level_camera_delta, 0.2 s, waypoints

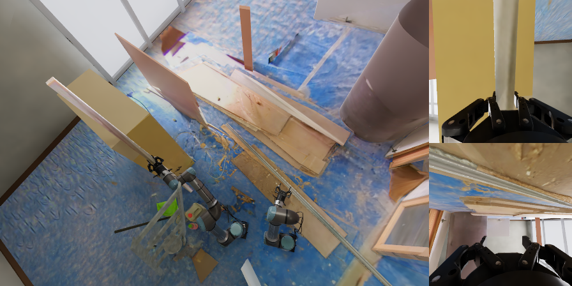R 259 2375 446, 41 15 90, -91 0 41, 88. L -817 1720 567, -70 0 71, -71 0 -70, 44. Camera 2595, -16 92 36, 98 17 0

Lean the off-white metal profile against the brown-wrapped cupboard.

R500500500500500500500 L501502497500500500459
